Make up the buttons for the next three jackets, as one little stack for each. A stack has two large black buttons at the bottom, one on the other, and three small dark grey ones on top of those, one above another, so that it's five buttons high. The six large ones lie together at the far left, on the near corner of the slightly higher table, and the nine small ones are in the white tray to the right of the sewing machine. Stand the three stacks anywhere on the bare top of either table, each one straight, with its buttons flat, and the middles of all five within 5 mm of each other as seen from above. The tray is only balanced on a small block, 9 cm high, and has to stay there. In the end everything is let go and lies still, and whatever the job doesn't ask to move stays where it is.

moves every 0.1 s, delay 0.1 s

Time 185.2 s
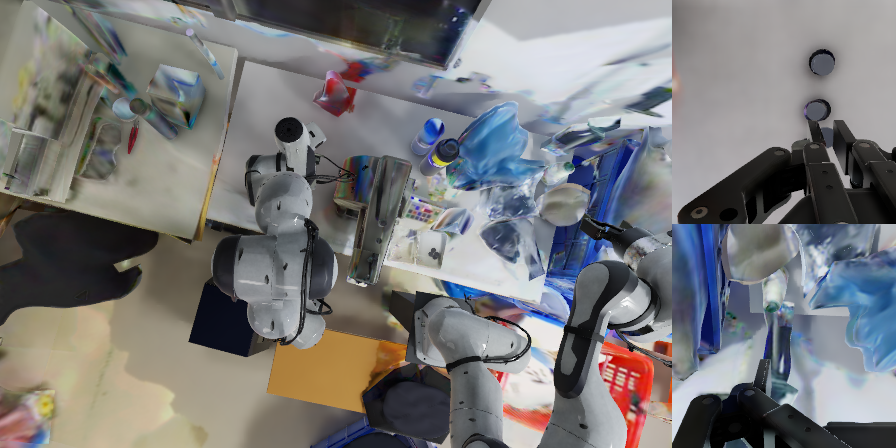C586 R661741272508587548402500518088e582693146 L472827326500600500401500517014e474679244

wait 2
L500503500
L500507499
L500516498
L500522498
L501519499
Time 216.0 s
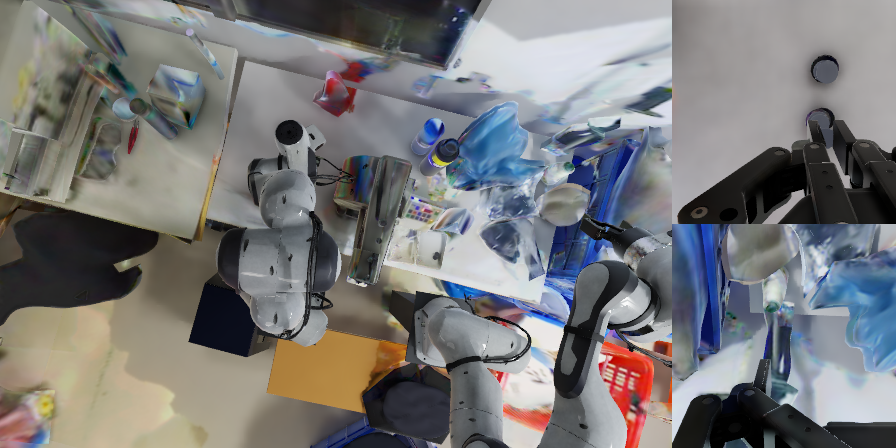C586 R661741272508587548402500518088e582693146 L472832325500600500402500518014e476680248

L501508501
L499508501
L499508501
L500506502
L500503502
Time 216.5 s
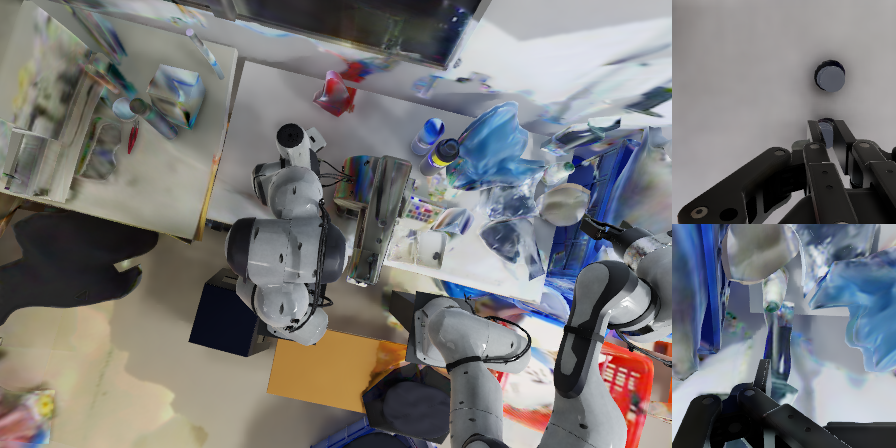C586 R661741272508587548402500518088e582693146 L472836324500600500402500518014e479682252

L500502501
hold
hold
hold
hold
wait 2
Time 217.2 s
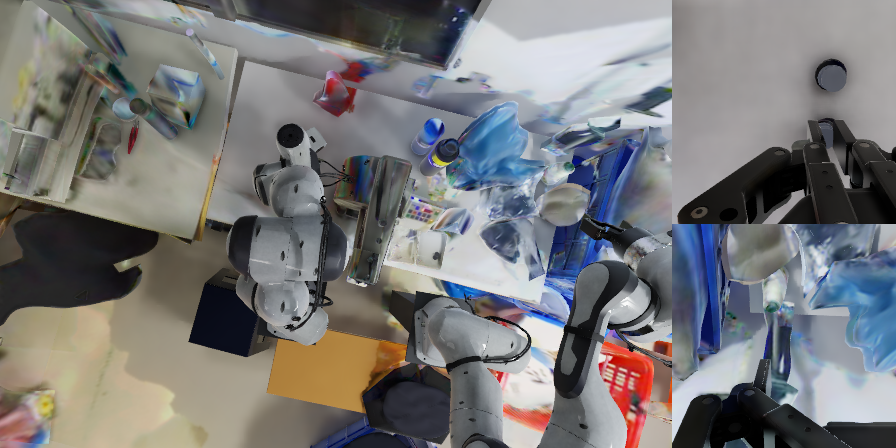C586 R661741272508587548402500518088e582693146 L472837325500600500402500518014e479683252

hold
hold
L500500500500500500519
L500500500500500500519
L500500500500500500519
L500500500500500500510
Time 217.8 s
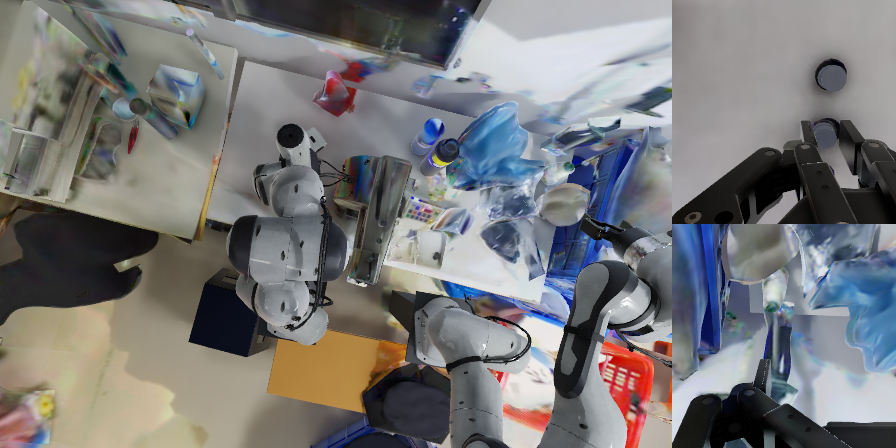C586 R661741272508587548402500518088e582693146 L472837325500600500402500518028e479683253

L500503502
L499505503
L499507503
L500507502
L501505501
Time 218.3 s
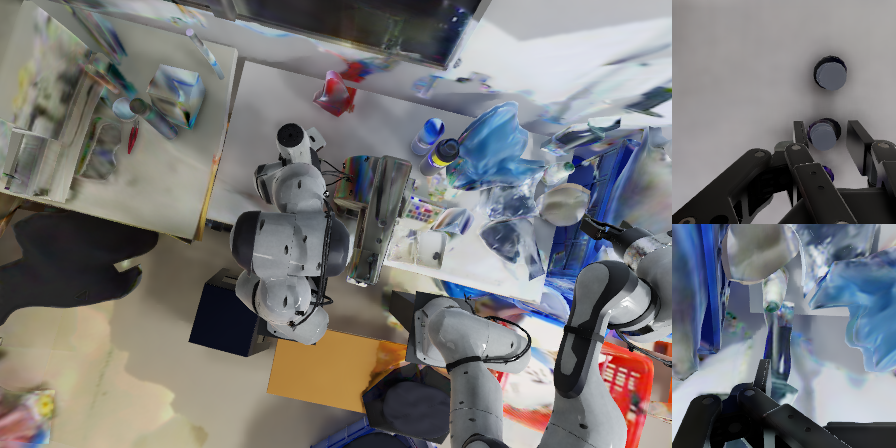C586 R661741272508587548402500518088e582693146 L472839325500600500402500518034e480684255

L500503500
L500501500
L500501500
hold
hold
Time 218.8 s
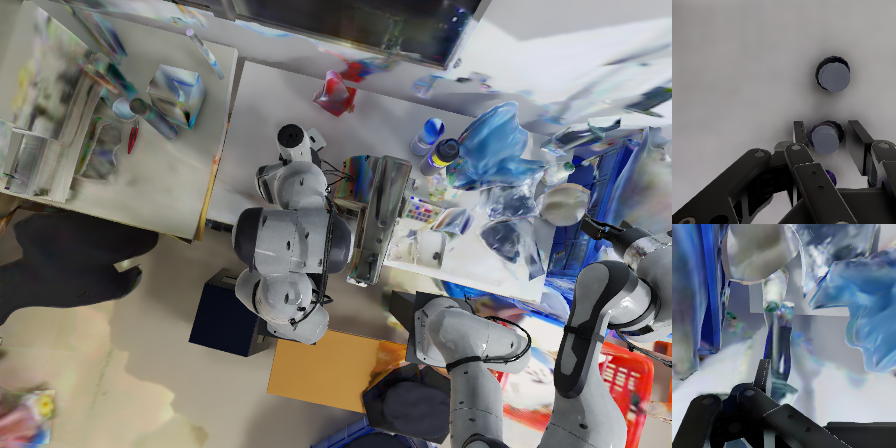C586 R661741272508587548402500518088e582693146 L472840326500600500402500518034e481685256

hold
hold
L500500500500500500490
L501500500500500500490
L501500500500500500494
L501498498e502500500
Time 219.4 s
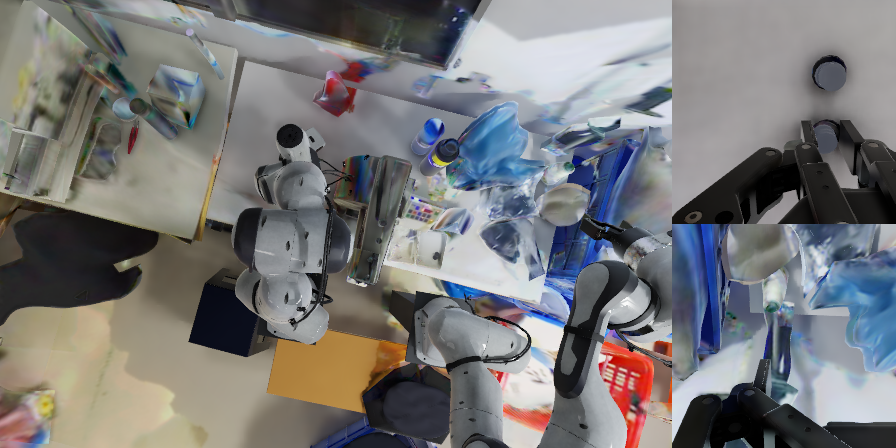C586 R661741272508587548402500518088e582693146 L472840326500600500402500518023e481685256

L501498499
L499498499
hold
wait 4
L500498499500500500507
L500498500500500500507
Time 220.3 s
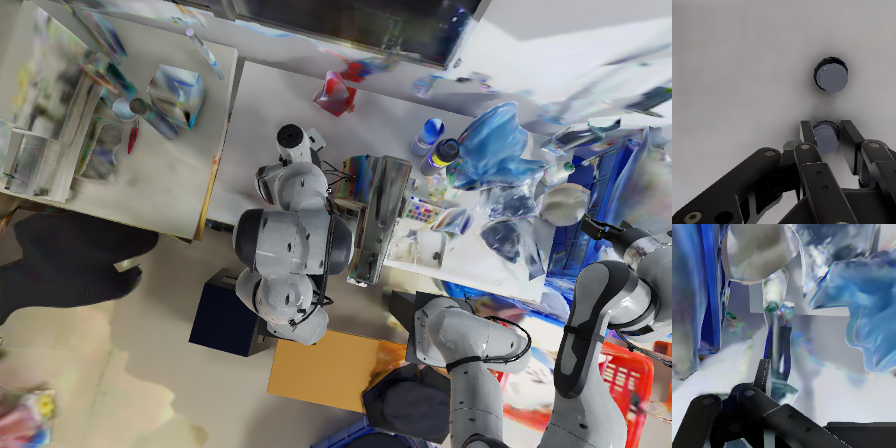C586 R661741272508587548402500518088e582693146 L472840325500600500402500518025e481685255

hold
hold
L500496500
L500493500
L501485500
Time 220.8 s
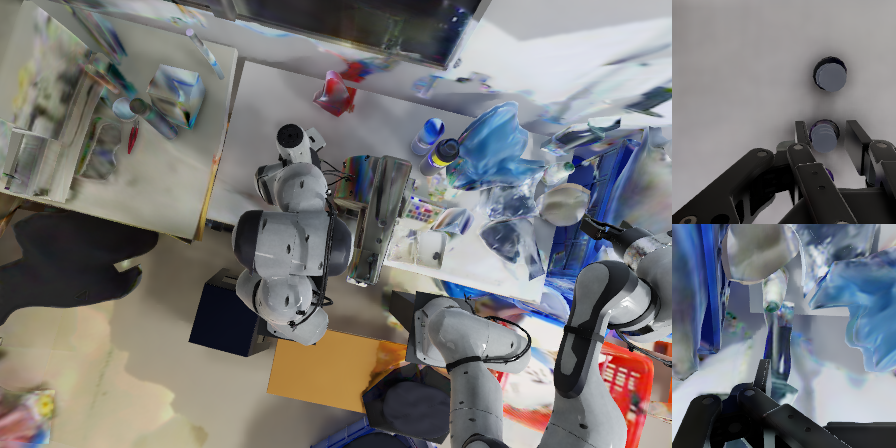C586 R661741272508587548402500518088e582693146 L472839325500600500402500518031e480684254

L500481499
L503470496500501500500
L505461494500503500500
L512447488500505500500
L515439484499506501500
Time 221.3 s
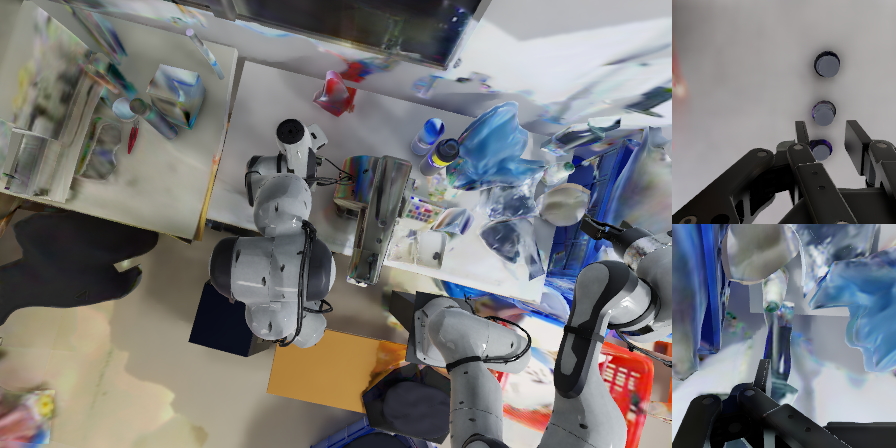C586 R661741272508587548402500518088e582693146 L474824324501600500402500521031e470679241

L519437480500506501500
L521439480500505501500
L523443478500505501500
L523443477500506501500
L523441478500506500500
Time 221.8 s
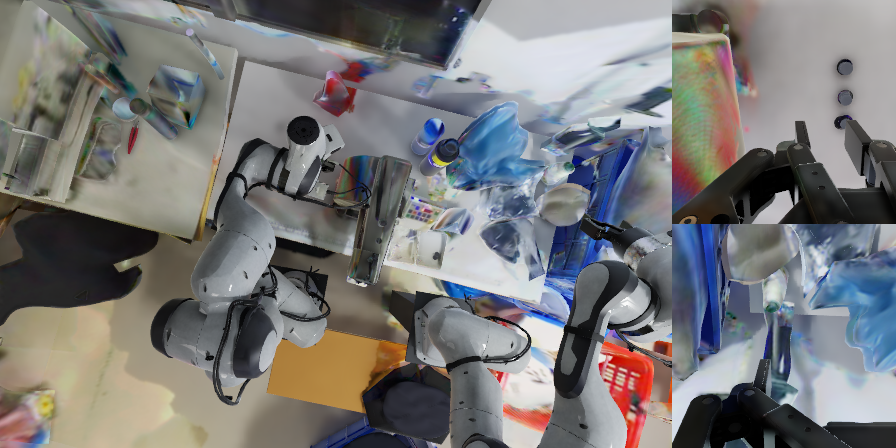C586 R661741272508587548402500518088e582693146 L485793314500600500405500532031e447677213

L522441478500506500500
L528443477499506500500
L532446475499506500500
L539454474499506500500
L544459472500506500500
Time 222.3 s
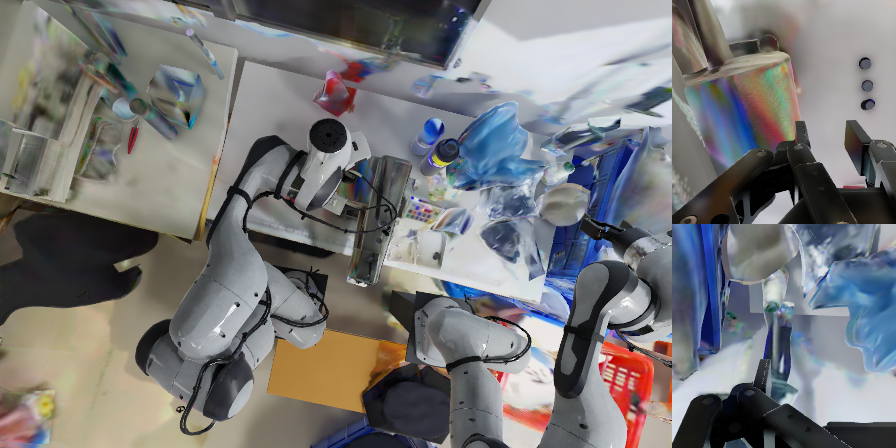C586 R661741272508587548402500518088e582693146 L499764302500600500410500543031e439682200

L552470470500506501500
L556477470500506501500
L558489472499505500500
L560496473499505500500
L561500473500506500500
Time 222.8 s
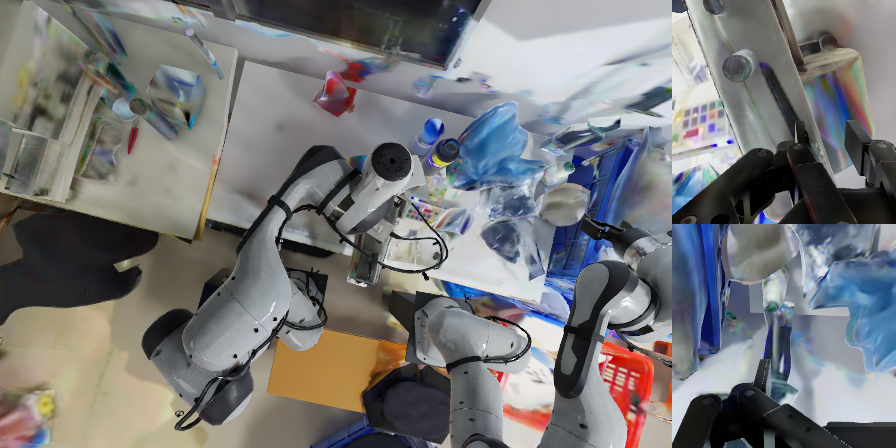C586 R661741272508587548402500518088e582693146 L527752287500600500415500553031e442681202

L563499473500506500500
L561501472500506500500
L560504472500506500500
L557515468500506499500
L553522466499506499500
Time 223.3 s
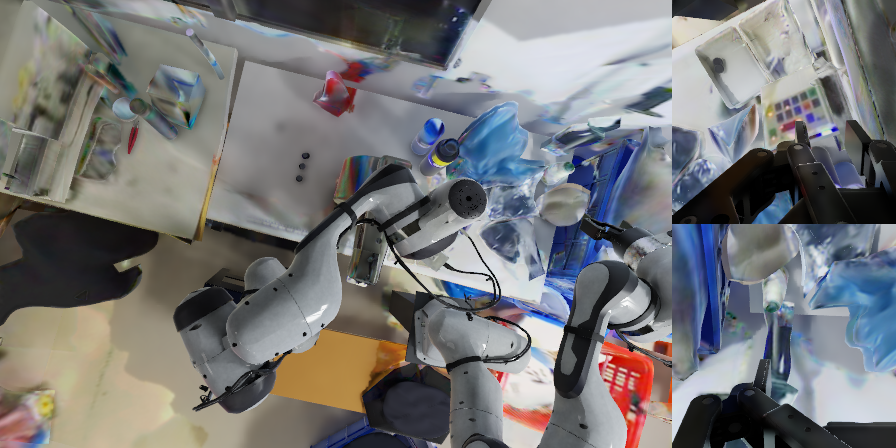C586 R661741272508587548402500518088e582693146 L558753272500600500422499562031e454676210

L541536466499506500500
L533545467500505500500
L521555469500505499500
L514559471500506499500
L509562478500506499500
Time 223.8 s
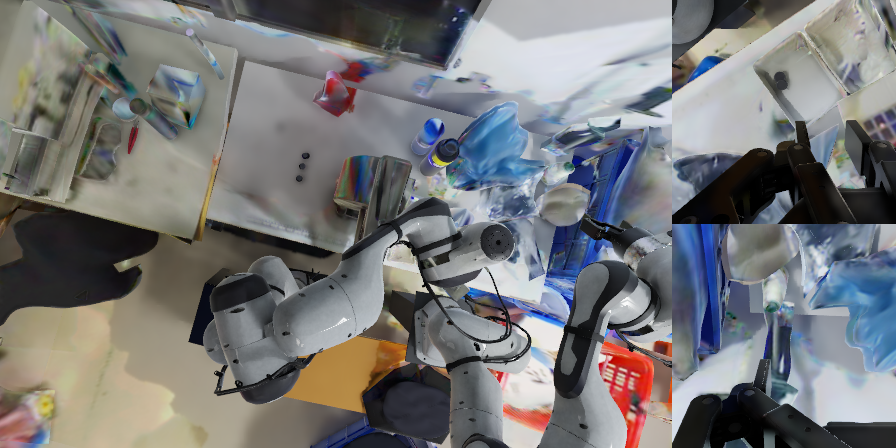C586 R661741272508587548402500518088e582693146 L575775254499600500429500571031e467675215

L509563482500506499500
L506556490500505499500
L504547496500504499500
L503530500
L502522500
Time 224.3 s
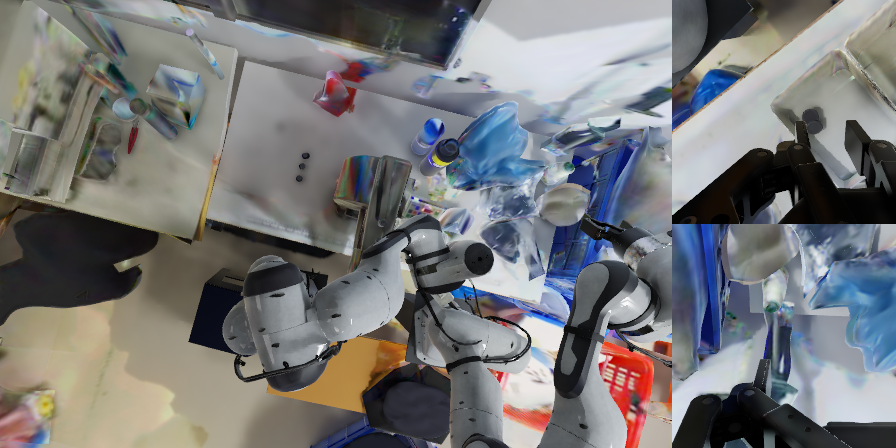C586 R661741272508587548402500518088e582693146 L577803248500600500436500577031e479675220

L501510500
L501503500
hold
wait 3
L500507500500505500492
L500514501500511500492
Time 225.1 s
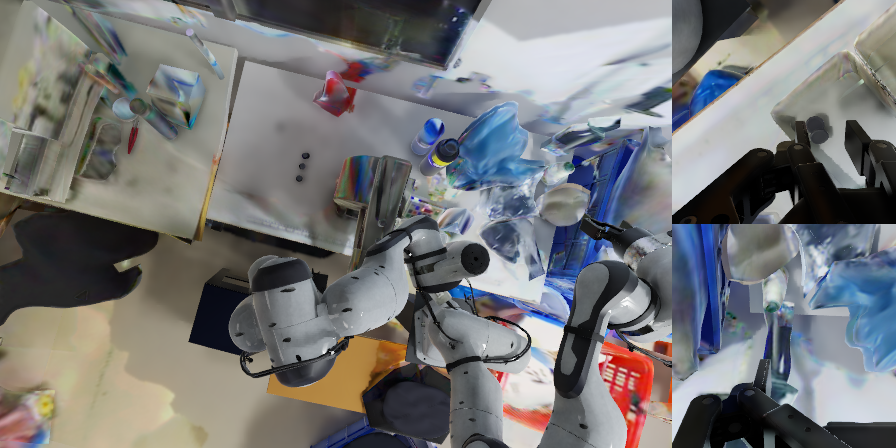C586 R661741272508587548402500518088e582693146 L577807248500600500437500578030e482676222

L500519501500512500495
L501519501500510500500
L501513501500506500500
L501511501
L501507501
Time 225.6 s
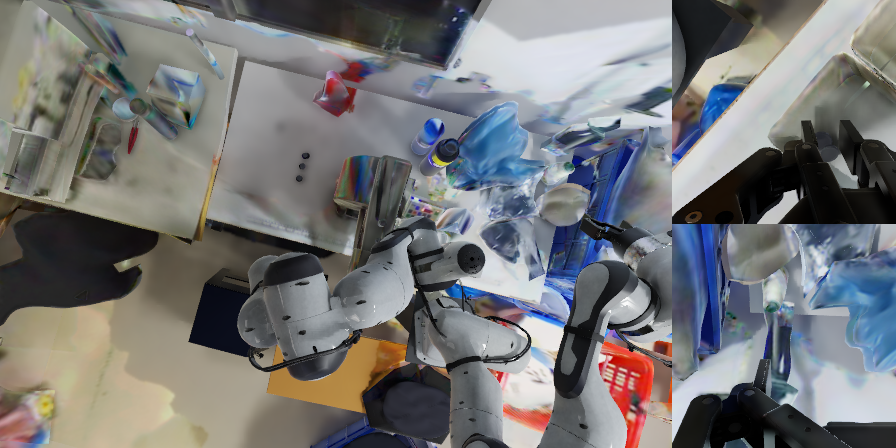C586 R661741272508587548402500518088e582693146 L577815248500600500450500587023e487677224

L500505501
L500502501
L501502501
L502502502
L503502502
L503501502
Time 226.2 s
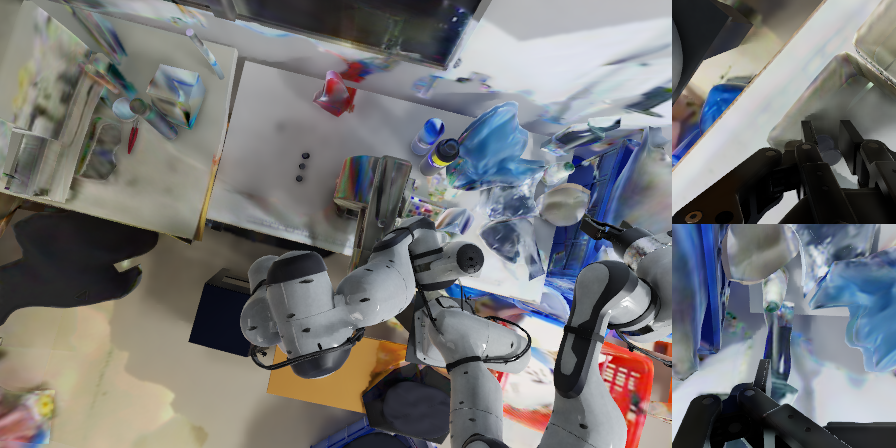C586 R661741272508587548402500518088e582693146 L577816248500600500450500587023e488678225

L502501502
L501501501
L501502501
hold
hold
hold
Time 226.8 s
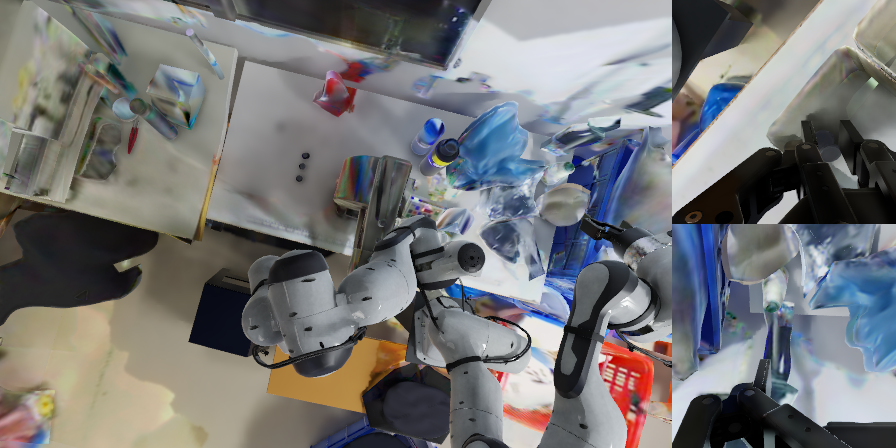C586 R661741272508587548402500518088e582693146 L578817248500600500450500587023e489678225

hold
L500500500500500500478
L500500500500500500478
L499499499500500500481
L498499498500500500487
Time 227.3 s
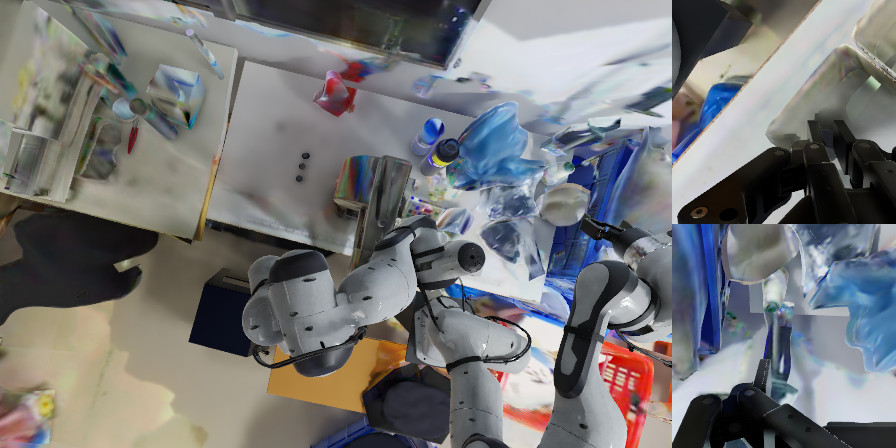C586 R661741272508587548402500518088e582693146 L578817249500600500450500587014e489678225

L497493498500500500487
L496487497500500500487
L496476498
L497469497
L499458499
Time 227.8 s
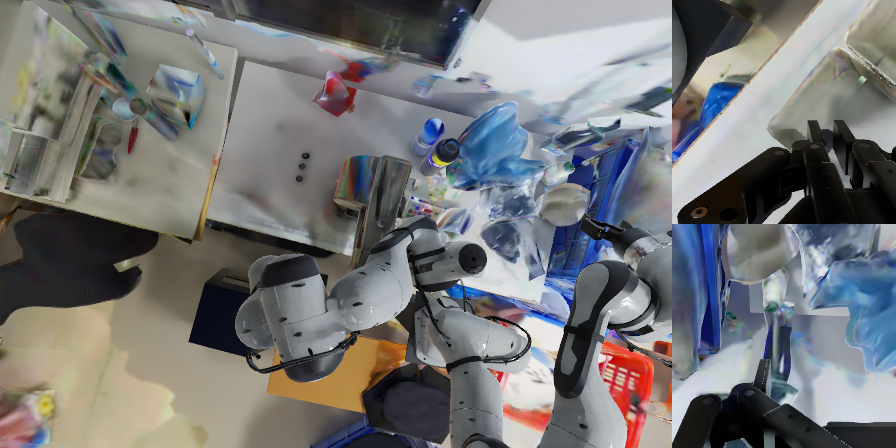C586 R661741272508587548402500518088e582693146 L577811248500600500450500587014e484677223

L501451499
L501455500
L500464500
L500478499
L500484499
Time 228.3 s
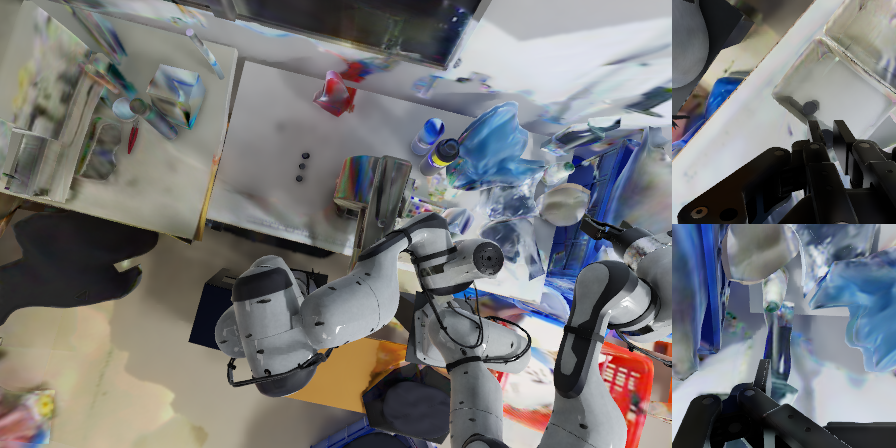C586 R661741272508587548402500518088e582693146 L578790249500600501450500587014e474675218

L499492498
L499497499
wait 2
L499499498
L499499498
hold
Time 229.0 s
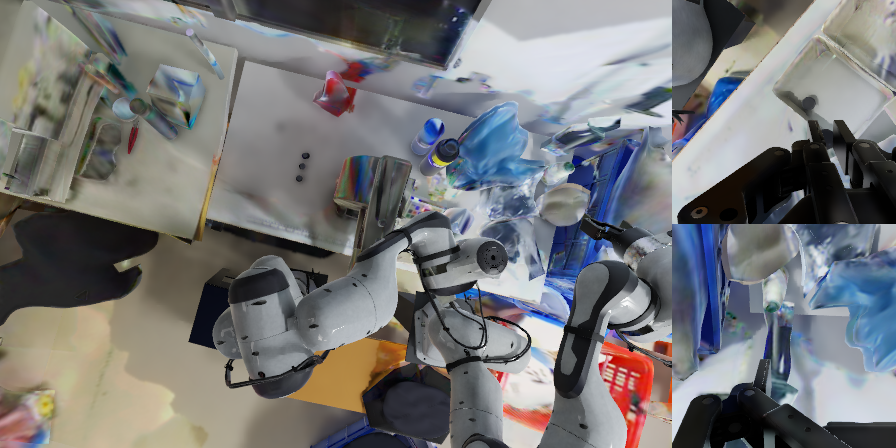C586 R661741272508587548402500518088e582693146 L578787249500600500450500587014e472675217

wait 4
L499493504
L497487507
L495473515500498500490
L493465519500496500490
L487454527500493501490
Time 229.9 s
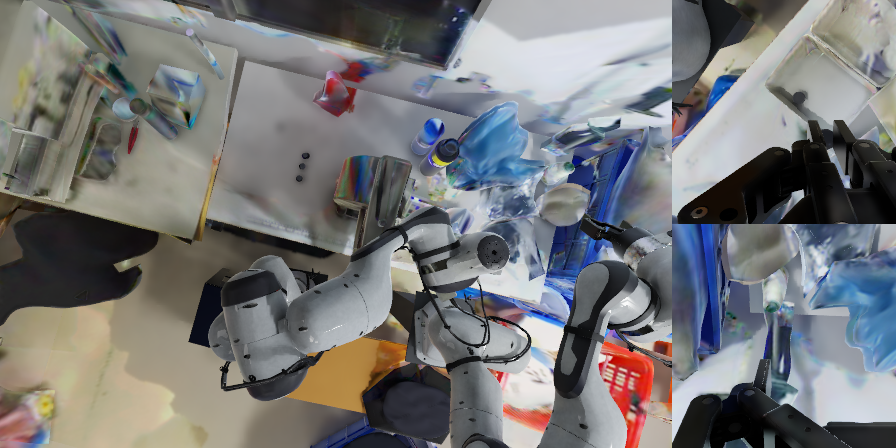C586 R661741272508587548402500518088e582693146 L577780252500600500448500586014e468675216

L481449531500492501490
L471451536500491501490
L464458536500491500490
L454472535500491500490
L448479534501492500490
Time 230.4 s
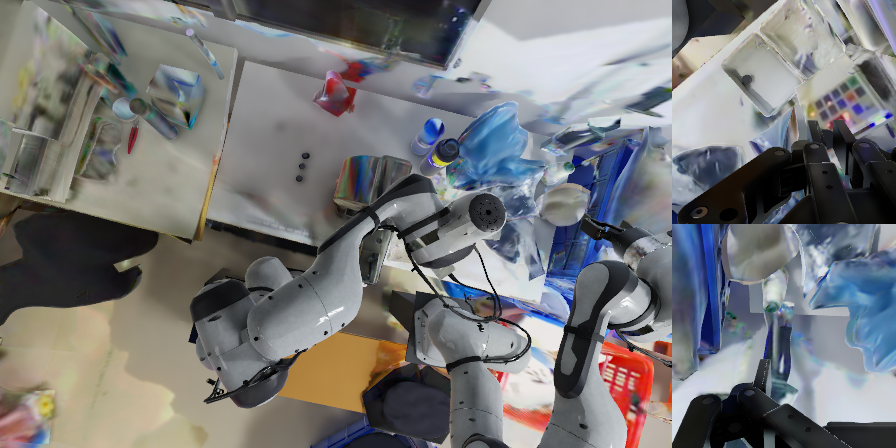C586 R661741272508587548402500518088e582693146 L563756269500600499435501576014e458676212

L442490531501492501490
L441496529501491501490
L440501529500491500490
L440501529501491500490
L439504530501491500490
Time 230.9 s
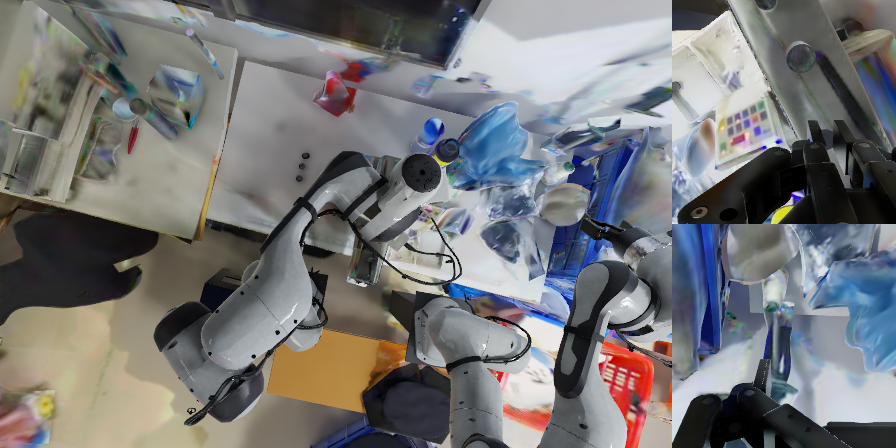C586 R661741272508587548402500518088e582693146 L533752285500600499424501565014e446679203

L441507529501491501490
L445518532500492501490
L449524534500492500490
L456536535501491500490
L460542535501491501490
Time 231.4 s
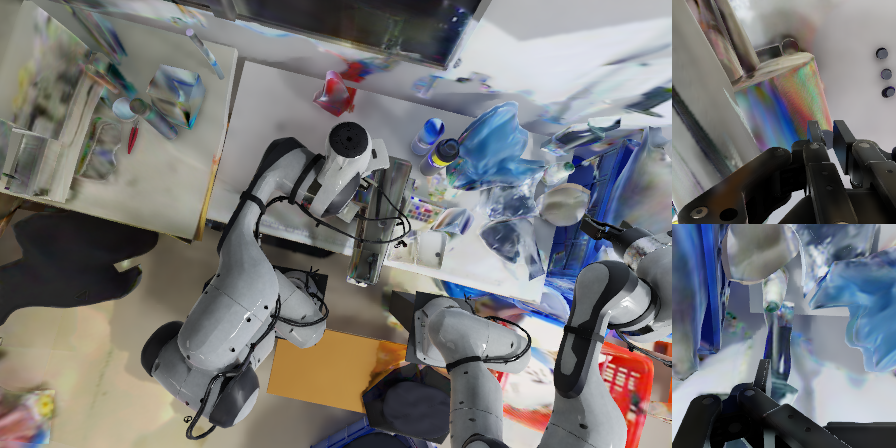C586 R661741272508587548402500518088e582693146 L504760300501600499414501551014e442681199

L469550534501491501490
L475553534500491500490
L477555533501491500490
L477555532501491501490
L478555532501492501490
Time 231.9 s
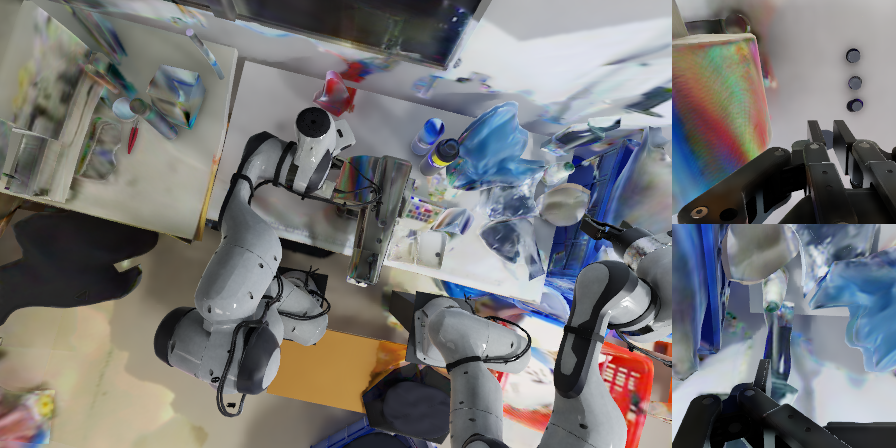C586 R661741272508587548402500518088e582693146 L489786316500600499407501535014e452677212

L478556533500492500490
L479556533500491500490
L479556532500491500490
L485549525501493500490
L489542520501495500490
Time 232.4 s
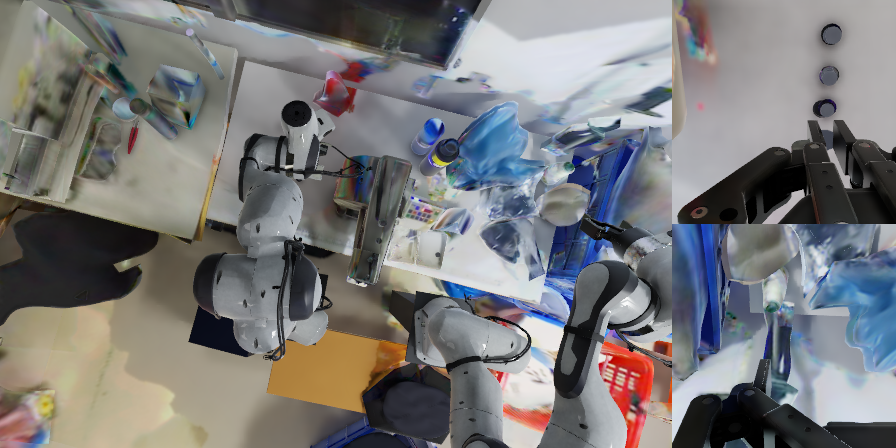C586 R661741272508587548402500518088e582693146 L477815331500600499402500520014e468677237

L495528511
L497521507
L500510503
L499503502
hold
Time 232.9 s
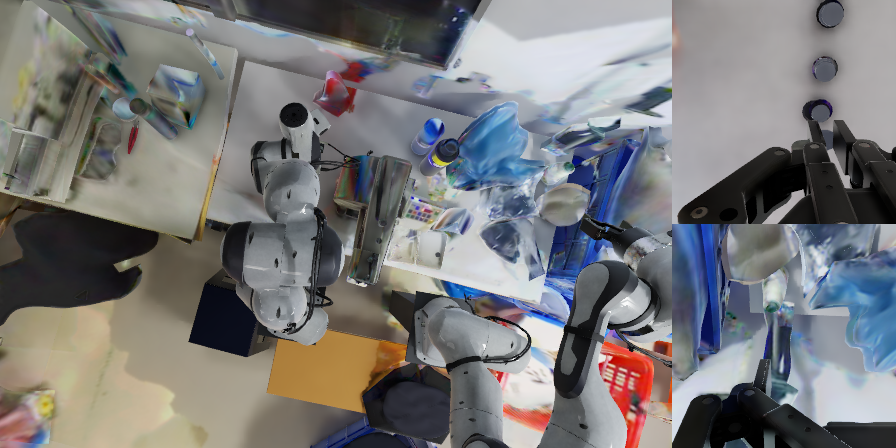C586 R661741272508587548402500518088e582693146 L475827335500600500401500517014e477681250

hold
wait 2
L499504500
L499508499
L498516498
L498521498
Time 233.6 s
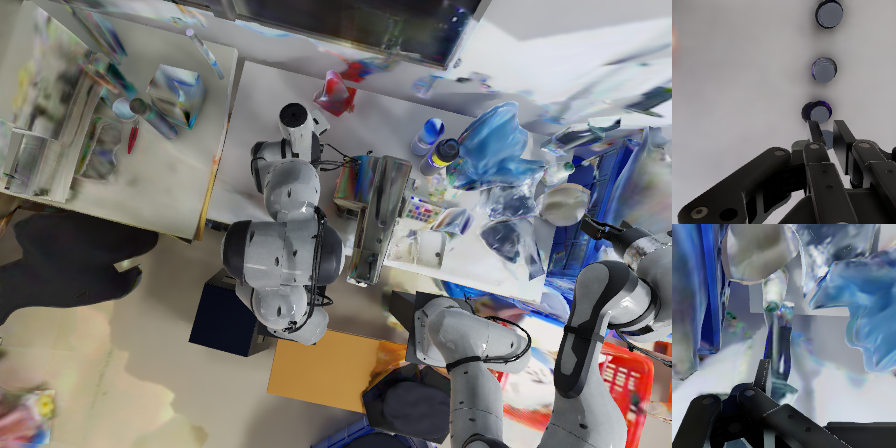C586 R661741272508587548402500518088e582693146 L475828334500600500401500517014e477682251

L498519499
L499513501
L500508501
L500509501
L500508501
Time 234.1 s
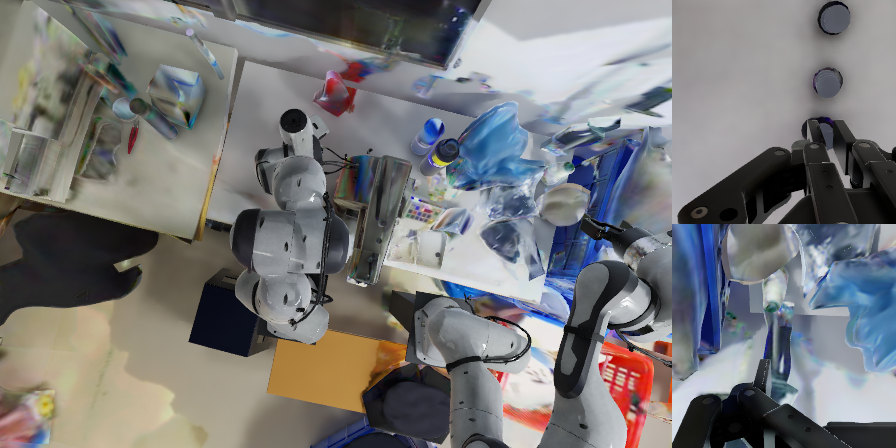C586 R661741272508587548402500518088e582693146 L474835334500600500401500517014e480685256

L500506502
L500503502
L500502501
L500502501
hold
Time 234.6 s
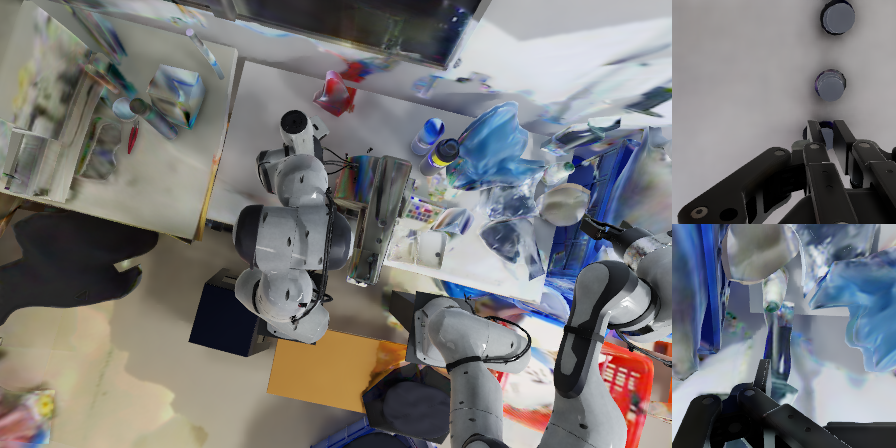C586 R661741272508587548402500518088e582693146 L474837334500600500401500517014e481686258

hold
hold
hold
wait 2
L500500500500501500522
L500500500500501500522
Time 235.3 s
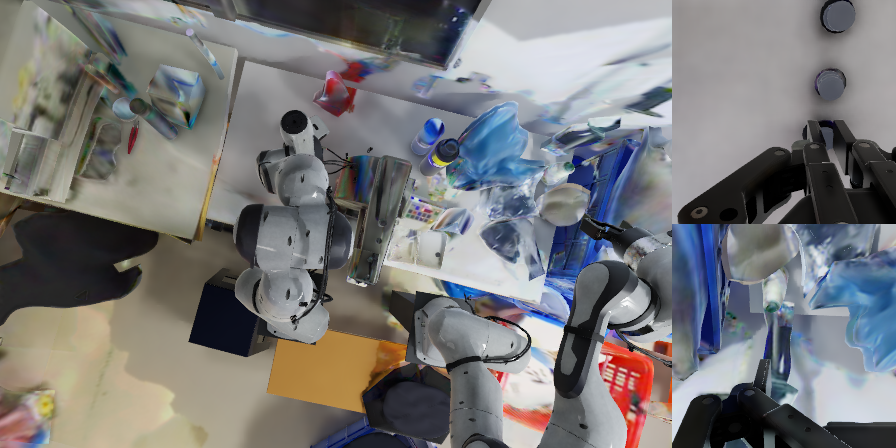C586 R661741272508587548402500518088e582693146 L474838334500600500401500517014e481686258

L500500500500500500522
L500500500500500500512
hold
hold
hold
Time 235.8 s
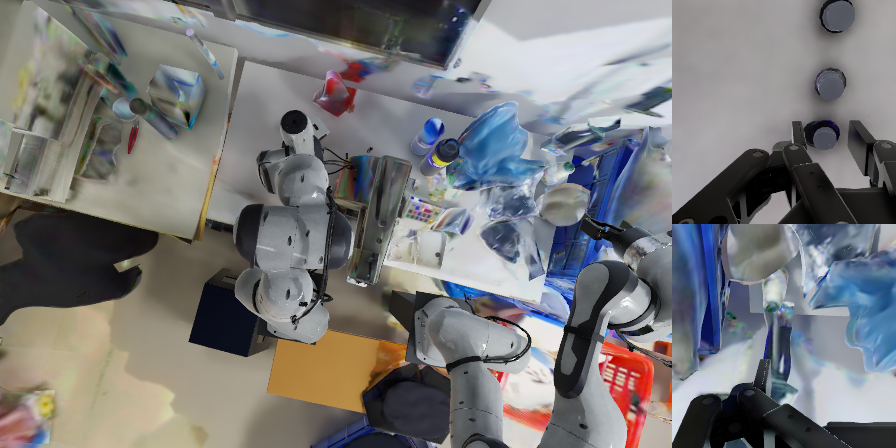C586 R661741272508587548402500518088e582693146 L474838334500600500402500518036e481686258

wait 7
L501502501
L501503502
L502505503
L502506502
L501505501
L500503500
hold
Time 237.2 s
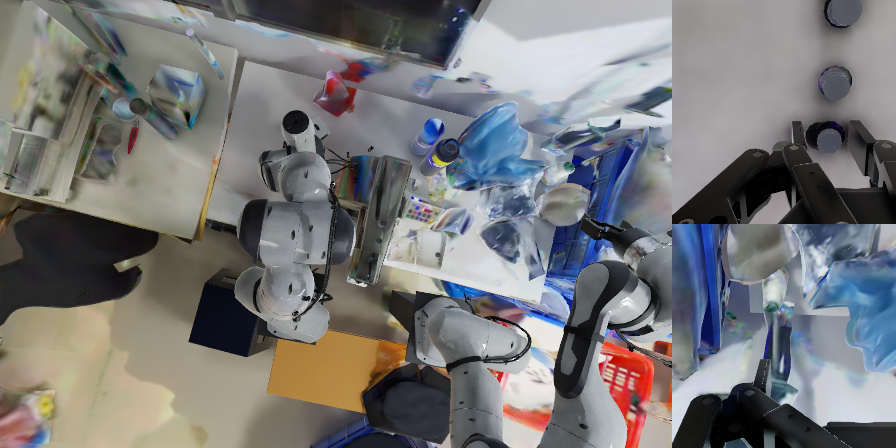C586 R661741272508587548402500518088e582693146 L475840335500600500402500518036e482688260

hold
hold
hold
L501500500500500500488
L501500500500500500488
L500500500500500500492
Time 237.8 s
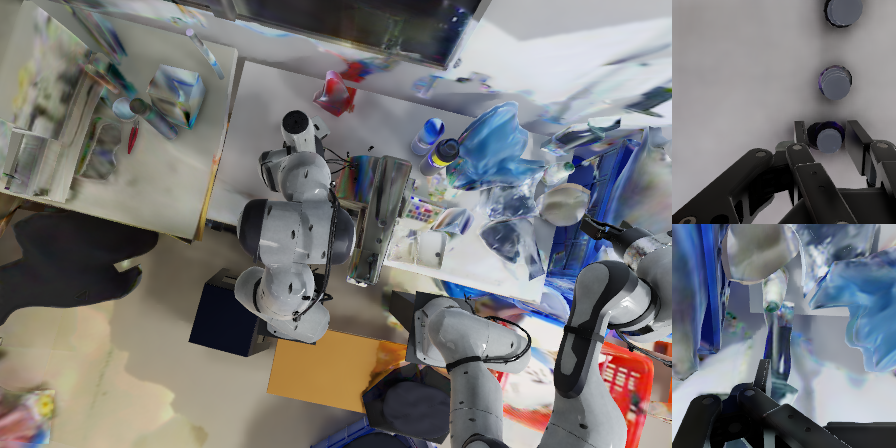C586 R661741272508587548402500518088e582693146 L475840335500600500402500518028e482688260

hold
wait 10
L500500500500500500505
L500500500500500500505
hold
hold
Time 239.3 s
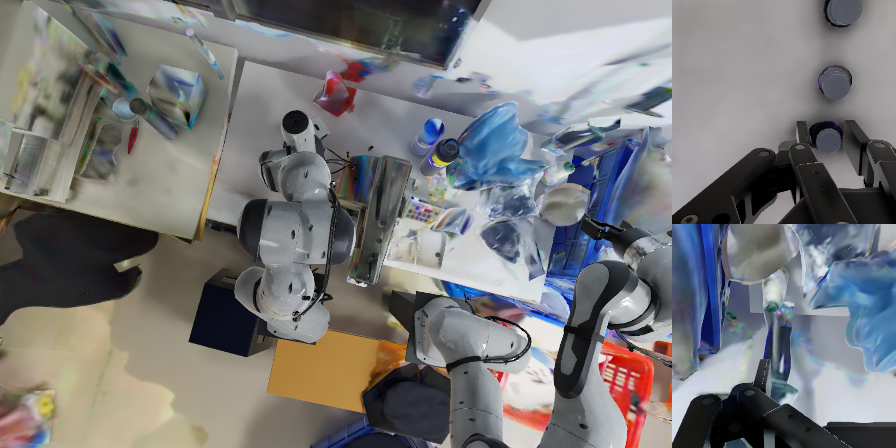C586 R661741272508587548402500518088e582693146 L475840335500600500402500518029e482687260

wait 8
L500496500
L500493500
L501485500
L500481499
L502470495499503500500
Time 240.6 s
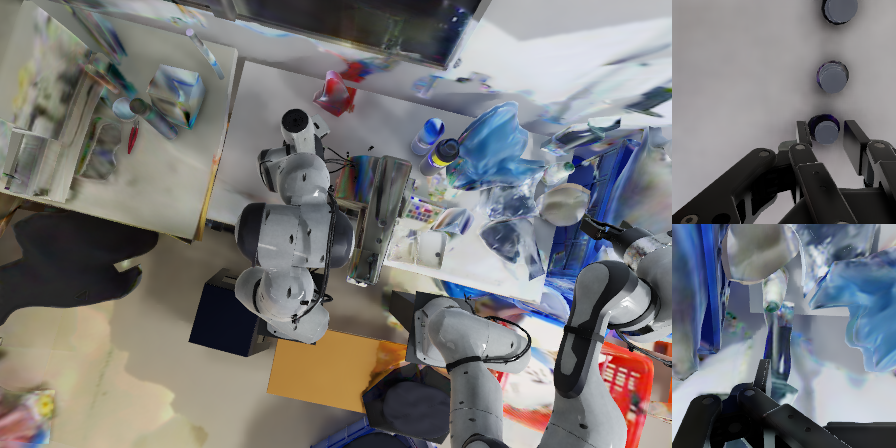C586 R661741272508587548402500518088e582693146 L475837335500600500402500518029e481686257

L504463492499506500500
L510449486500510500500
L513442480500512500500
L516441474500512501500
L516443473500512501500
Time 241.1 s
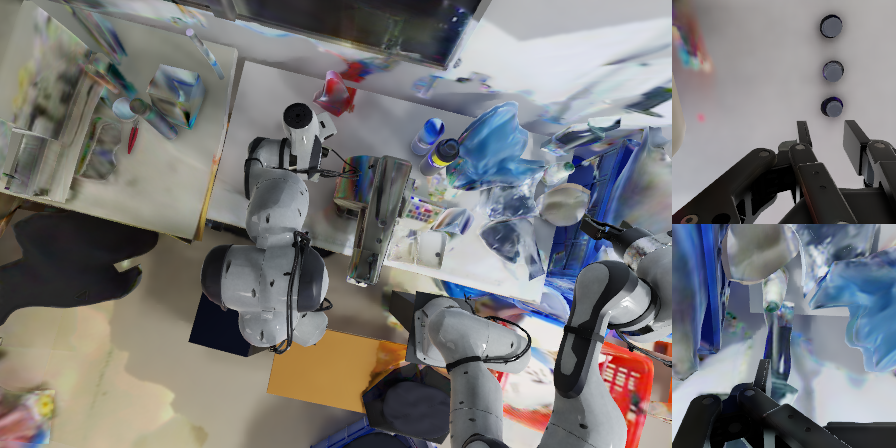C586 R661741272508587548402500518088e582693146 L480813329501600500406501534029e468677237

L518446473500513501500
L520446472500513501500
L519445472500512501500
L519445472500512501500
L519446473500513501500
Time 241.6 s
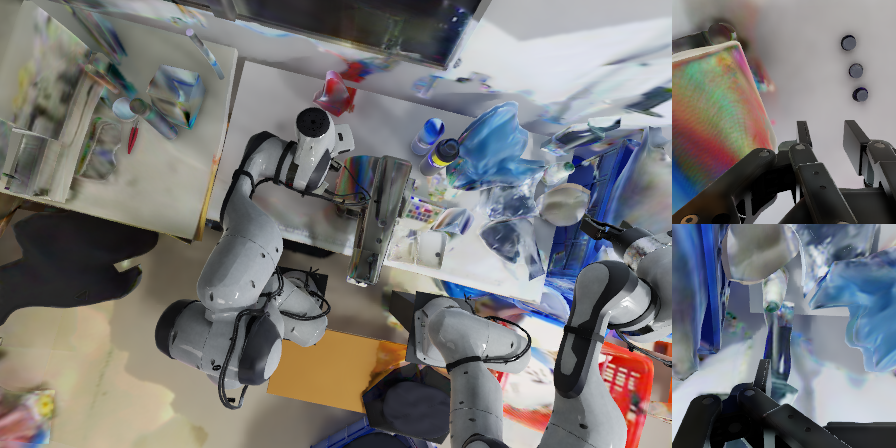C586 R661741272508587548402500518088e582693146 L491785315501600500417501555029e450677211

L520446473500513501500
L526451471500512501500
L532455470500512500500
L541464470500513500500
L545470470500513501500
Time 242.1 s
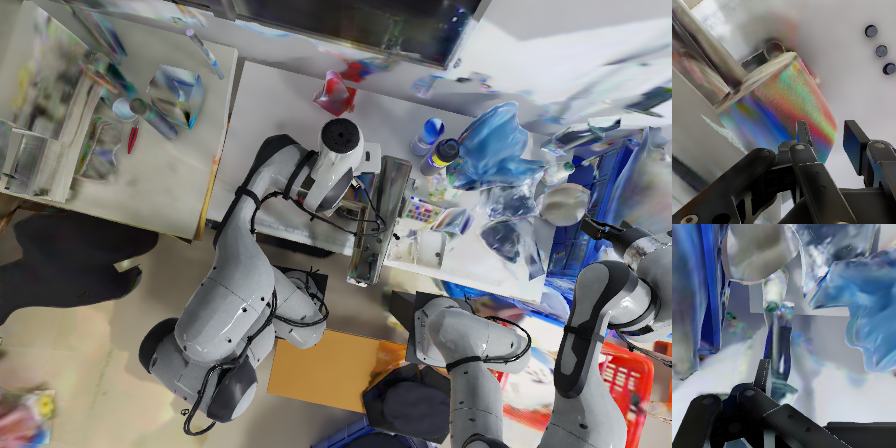C586 R661741272508587548402500518088e582693146 L505760300501600500433501574029e441681200

L550481471500512501500
L553487473500512501500
L556495476500512500500
L557498477501512501500
L557500477501512500500
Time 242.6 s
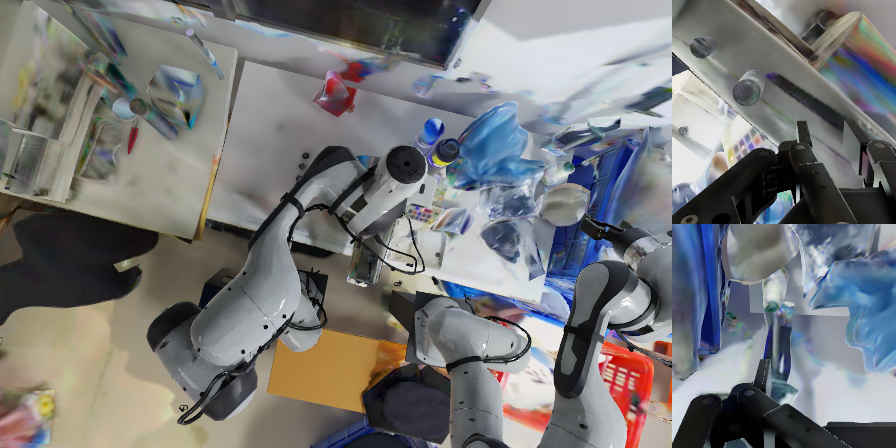C586 R661741272508587548402500518088e582693146 L533753285500600499453501588029e444679205

L557499476500512500500
L557502475500512500500
L556506475500512501500
L552518473501512501500
L548525472501512500500
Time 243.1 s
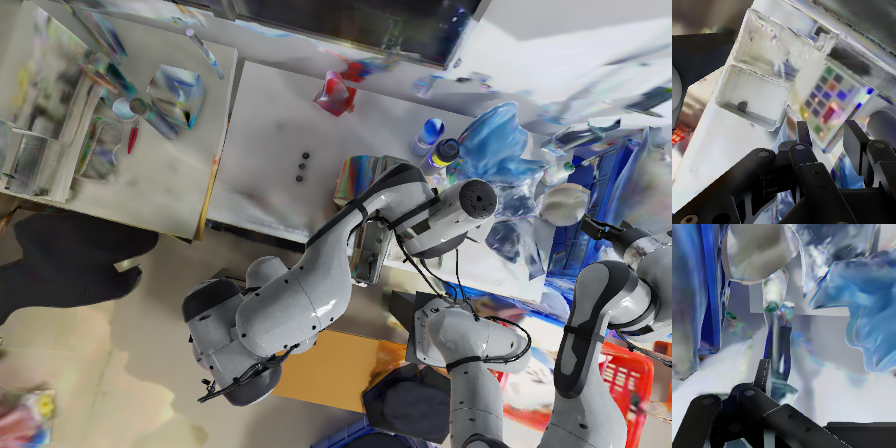C586 R661741272508587548402500518088e582693146 L563755271500600499476501597029e457675214

L536537471500512499500
L528545471500513500500
L517553476501513500500
L515556477501512499500
L509559483501512499500
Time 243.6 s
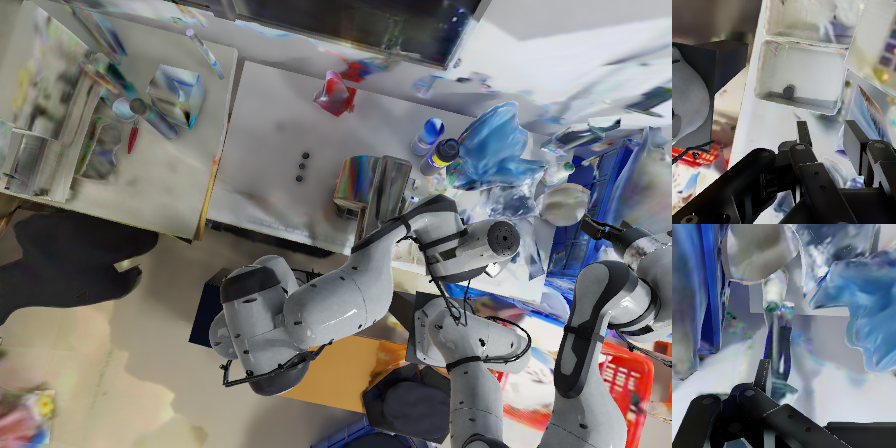C586 R661741272508587548402500518088e582693146 L579778255499600499500501600029e471675219

L507560487500513499500
L506553494500510500500
L504544498500506500500
L502528501501503500500
L500520501
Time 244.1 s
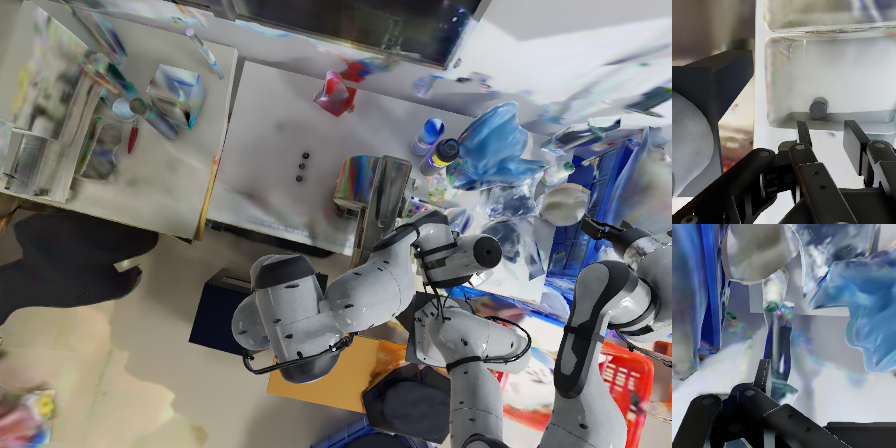C586 R661741272508587548402500518088e582693146 L581805250499600499517501599029e484676223

L501508501
L501502501
L501498501
hold
hold
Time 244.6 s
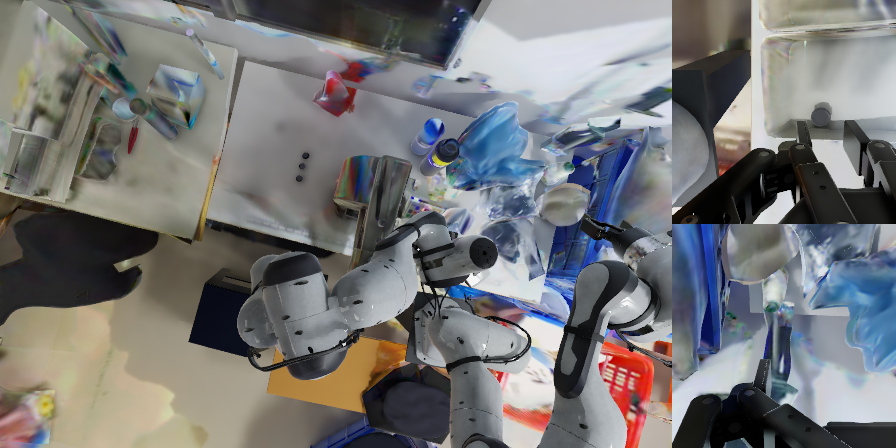C586 R661741272508587548402500518088e582693146 L581808250500600499517501598029e487677224

hold
hold
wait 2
L499506501500500500494
L499512501500500499494
L500517501
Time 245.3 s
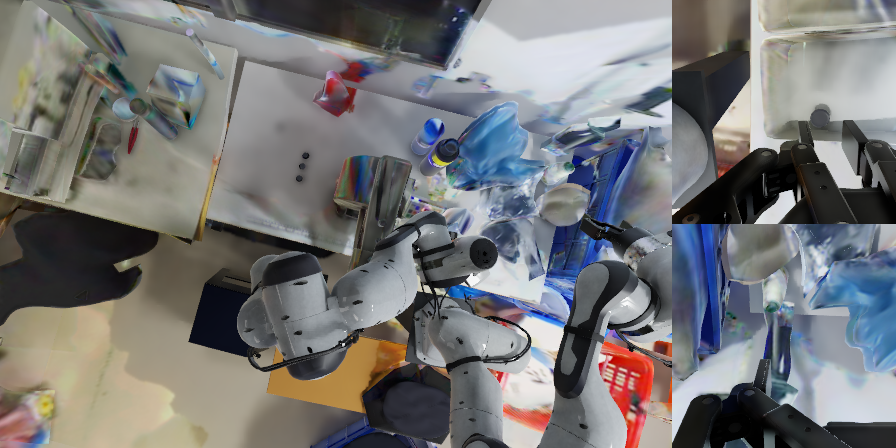C586 R661741272508587548402500518088e582693146 L581809251499600500517500599025e487677224

L501518500
L501514500
L501511500
L501507500
L501505501
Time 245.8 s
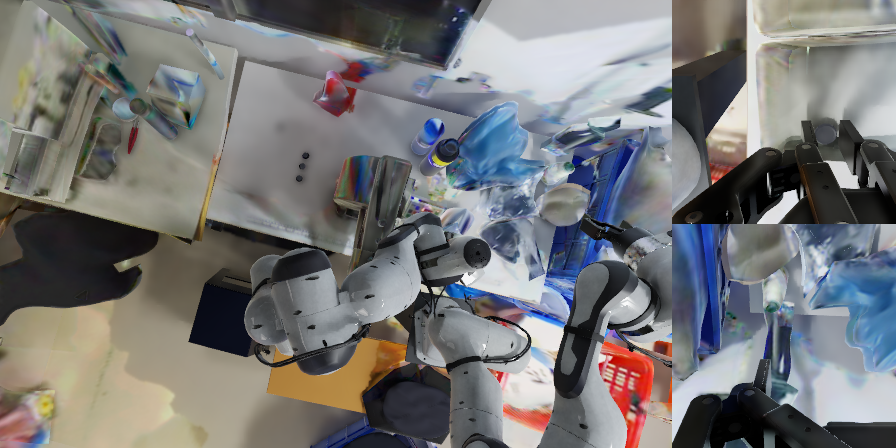C586 R661741272508587548402500518088e582693146 L581816251500600500517500598023e491678226

L501503501
L501503500
L501502500
L501502500
L501502500
L501502500
hold
